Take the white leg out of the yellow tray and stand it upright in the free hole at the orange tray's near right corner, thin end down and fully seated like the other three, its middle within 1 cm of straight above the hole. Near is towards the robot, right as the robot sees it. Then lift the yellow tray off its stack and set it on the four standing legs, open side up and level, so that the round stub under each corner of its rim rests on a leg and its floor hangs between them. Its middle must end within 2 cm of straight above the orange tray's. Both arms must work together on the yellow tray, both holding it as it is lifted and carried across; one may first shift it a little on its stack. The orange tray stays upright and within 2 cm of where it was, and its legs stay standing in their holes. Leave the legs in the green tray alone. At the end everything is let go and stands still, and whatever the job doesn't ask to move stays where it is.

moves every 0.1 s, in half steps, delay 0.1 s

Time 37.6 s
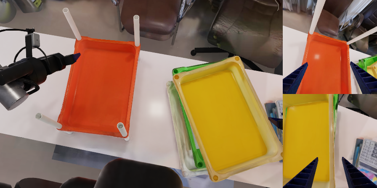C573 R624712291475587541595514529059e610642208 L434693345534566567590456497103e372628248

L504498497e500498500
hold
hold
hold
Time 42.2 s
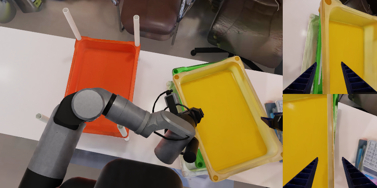C573 R623723293475588541595513529059e610649210 L547724298530580551584452526060e465647285

R497512505 L503514504
R497512505 L503514504
R499512504 L503512504
R498510502 L502510502
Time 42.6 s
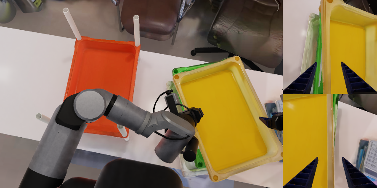C573 R622726294475588541595513529059e610650210 L547726299530580551584452526060e465648285

R498508502 L502510502
R496510503 L502510502
R496510503 L503508504
R498508502 L502506502
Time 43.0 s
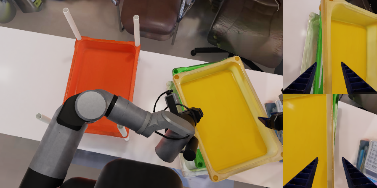C573 R622727294475588541595513529059e610651211 L547728299530580551584452526060e465649284

R498508502 L502508502
R498508502 L502508502
R498508502 L502508502
R498508502 L502506500
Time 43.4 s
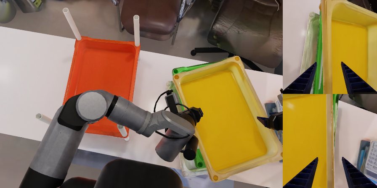C573 R622728295475588541595514529059e610652211 L548729300530580551584452526060e466650284

R498508502 L500508500e502494500
R498508502 L502508502
R498508502 L503506504
R498508502 L502506502
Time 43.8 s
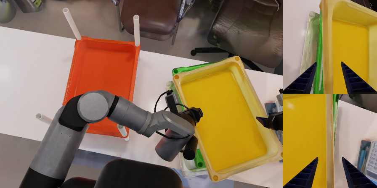C573 R622729295475588541595514529059e610652211 L548730300531580551584452526060e466649284

R498506502 L500506500
hold
hold
hold
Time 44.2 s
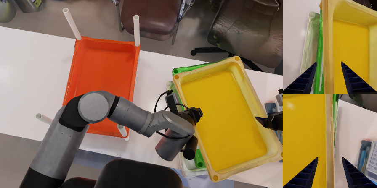C573 R622730295475587541595514529059e610653212 L548731300531580551584452526060e466650284

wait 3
R500500500500500500460 L500500500500500500460
R500500500500500500460 L500500500500500500460
R500500500500500500460 L500500500500500500460
R500500500500500500473 L500500500500500500473
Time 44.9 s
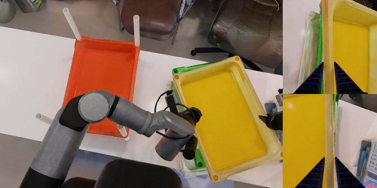C573 R622730295475588542595513529019e610653212 L548731300530580551584452526022e466650284

R496500501500500500482 L502498500500500500478
R498500500500500500482 L502498500500500500478
R498500498500500500482 L502498500500500500478
hold
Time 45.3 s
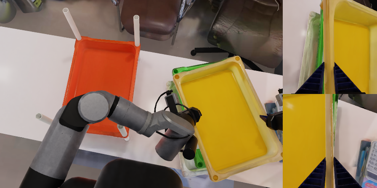C573 R622730295476588542595513529019e610653211 L548731300530580551584452526022e466650284

hold
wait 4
R492488503 L496488503
R488478504 L493478505
R487470506 L491470507
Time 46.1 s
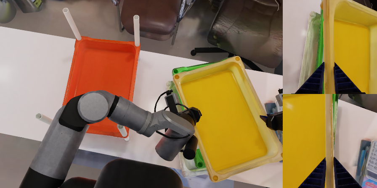C573 R621728295476588541595513528019e610651211 L547729300530581551584452526023e465648285

R487470508 L491470507
R485470508 L489470510500502498490
R485470506 L489470508
R487472506 L491472507
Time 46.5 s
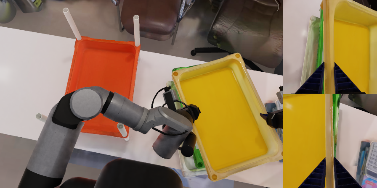C573 R619723296476588541595513528019e610649210 L545724302531581550584452525023e462645286

R485474508 L487476510
R479476509500500500490 L483476511
R477476509 L482476513502502500490
R479476509 L484476512
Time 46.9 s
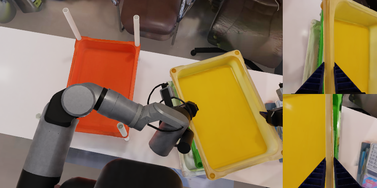C573 R616719297476588541595513527019e610646210 L542719304531581550584452525023e458642287

R479476509500500500490 L483478511
R479476509 L483478511
R479476511 L481478511
R483480509 L487482508
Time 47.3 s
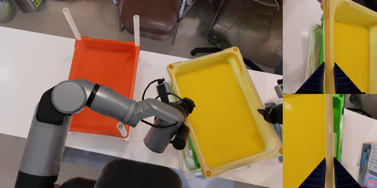C573 R612714299476588541596513526019e610644210 L538715306531580550584452524023e453639289

R483480509502500500490 L485482508500502500490
R479478509 L483480511
R477476511 L482478513
R479474511502500500490 L483478511500502498490
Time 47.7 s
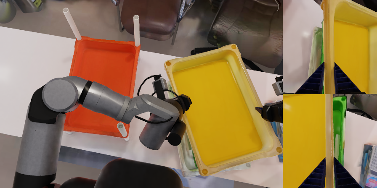C573 R608711300477588542596513525019e610642210 L534711308532581550585452523023e449636289

R479474511 L483478511
R479474511 L483478511
R479476509502500500490 L481478511500502500490
R483480509 L485482508
